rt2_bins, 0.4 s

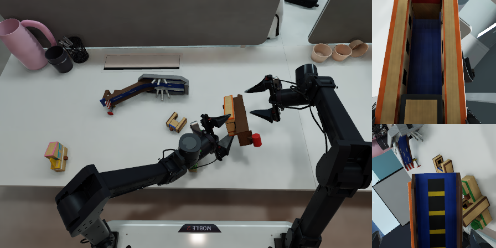R 433 -185 186, 17 87 -46, -51 -32 -80, 82. L 336 -103 202, 65 -74 -13, 50 29 82, 67. Camera 2 7 865, 46 4 -89, 1 -100 -4

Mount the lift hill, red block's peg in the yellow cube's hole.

0 130 135 125 128 128 129 16 128 128 129 128 127 129 179
